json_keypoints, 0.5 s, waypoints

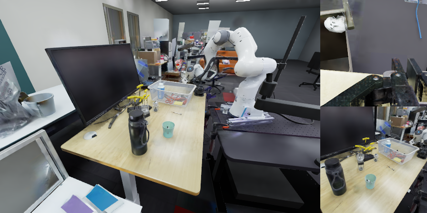R 346 -628 15, -5 -66 -75, -100 8 0, 11. Camera 452 903 531, 14 -87 -47, -99 -16 0
{"arm": {"points": [352.6, -548.7, 104.4, 361.5, -629.7, 14.9, 330.7, -627.1, 14.9]}}

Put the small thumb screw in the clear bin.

{"arm": {"points": [351.4, -526.0, 113.1, 362.3, -613.0, 30.6, 342.7, -610.4, 27.8]}}
